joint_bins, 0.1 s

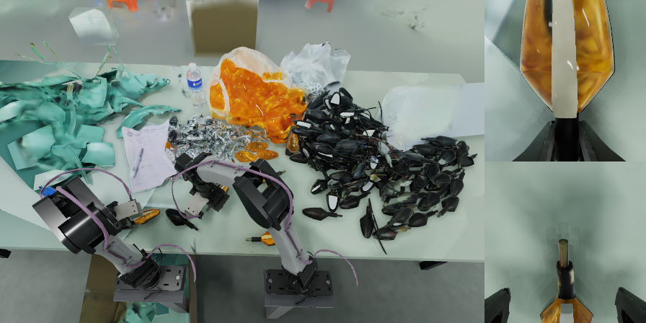R joints 51 121 87 -58 7 -96, 261 60 40, 8 -8 -99, 55 83 -2, 75. L joints 49 93 42 -47 19 113, 173 346 16, 16 -31 -94, -89 -45 0, 15. Camera -163 -43 901, 57 0 -82, 3 -100 2

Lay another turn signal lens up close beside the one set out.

124 117 117 132 128 154 231 124 122 133 117 127 122 0
